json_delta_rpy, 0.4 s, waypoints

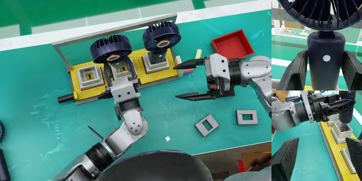R 245 -112 156, 12 95 -29, 99 -13 -1, 63. L 335 23 151, 98 12 14, 11 -99 11, 40. Camera 98 16 731, 24 -4 -97, -17 -99 0

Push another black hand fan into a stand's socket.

{"right": {"position": {"x": -1.0, "y": 0.7, "z": 1.7}, "rotation": {"roll": 1.1, "pitch": 0.4, "yaw": 0.1}, "grip": 0.78}, "left": {"position": {"x": -5.3, "y": -9.9, "z": 6.3}, "rotation": {"roll": -1.1, "pitch": -1.0, "yaw": -1.9}, "grip": 0.00}}
